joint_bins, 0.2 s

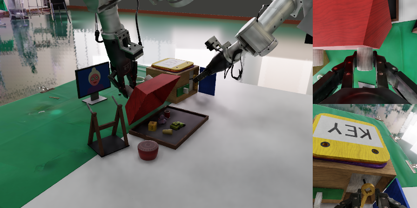R joints 39 38 -176 89 -26 -71 -171, 416 -304 88, 71 -31 -63, -19 -95 26, 27. L joints -75 -11 135 -32 -63 73 94, 507 83 133, 7 -35 -94, 19 93 -33, 31. Camera -96 820 501, 50 -76 -40, -84 -55 0

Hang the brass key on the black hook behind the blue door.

128 129 128 129 128 128 128 0 128 128 128 128 128 128 128 0
